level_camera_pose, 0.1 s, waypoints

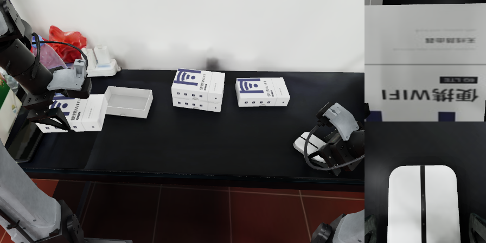R 321 525 335, -36 82 44, 76 -1 65, 83. L -280 432 394, 26 97 4, 1 4 -100, 86. Camera 548, -3 77 63, 100 3 0
R580631334464582544576499565083 L430608349526597504501504400086

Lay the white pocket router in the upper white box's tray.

R580632334464582544576499564082 L430608349526597504501504400074
